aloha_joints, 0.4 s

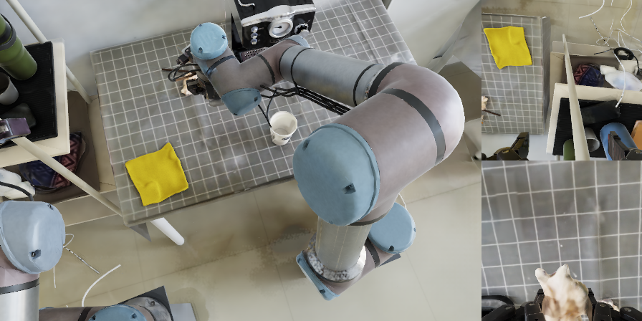R joints 102 -76 115 -140 -94 22, 524 -79 830, 21 -4 -98, 18 98 0, 47. L joints 71 -126 112 -103 -81 -14, 377 357 1158, 48 0 -88, 3 100 1, 88. Camera -25 50 1743, 33 -13 -93, -36 -93 0
[1.241, -2.200, 1.952, -1.793, -1.421, -0.251, 1.00, 1.776, -1.318, 1.999, -2.438, -1.643, 0.392, 0.54]

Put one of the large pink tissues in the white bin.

[1.241, -2.200, 1.952, -1.793, -1.421, -0.251, 1.00, 1.693, -1.567, 2.122, -2.273, -1.627, 0.577, 0.07]
